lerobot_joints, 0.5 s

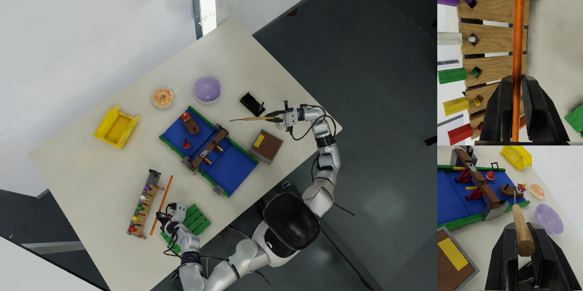R joints -29 -58 -16 16 21 -4 76, 339 -237 204, 60 73 -32, 76 -41 50, 12. L joints -65 103 -79 -30 -43 40 10, 314 312 99, 75 19 -64, -55 -36 -76, 8. Camera 117 177 1215, 24 -18 -95, -61 -79 0
{"right_j1.pos": -29.3, "right_j2.pos": -58.4, "right_j3.pos": -16.5, "right_j4.pos": 16.4, "right_j5.pos": 21.2, "right_j6.pos": -4.4, "right_j7.pos": 76.0, "right_grip.pos": 14, "left_j1.pos": -65.3, "left_j2.pos": 103.2, "left_j3.pos": -79.4, "left_j4.pos": -29.6, "left_j5.pos": -43.4, "left_j6.pos": 40.2, "left_j7.pos": 10.2, "left_grip.pos": 10}

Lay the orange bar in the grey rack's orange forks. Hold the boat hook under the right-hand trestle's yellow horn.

{"right_j1.pos": -31.4, "right_j2.pos": -60.4, "right_j3.pos": -11.5, "right_j4.pos": 22.3, "right_j5.pos": 24.9, "right_j6.pos": -14.7, "right_j7.pos": 79.4, "right_grip.pos": 0, "left_j1.pos": -57.6, "left_j2.pos": 100.5, "left_j3.pos": -85.5, "left_j4.pos": -9.6, "left_j5.pos": -35.9, "left_j6.pos": 18.5, "left_j7.pos": 12.4, "left_grip.pos": 0}
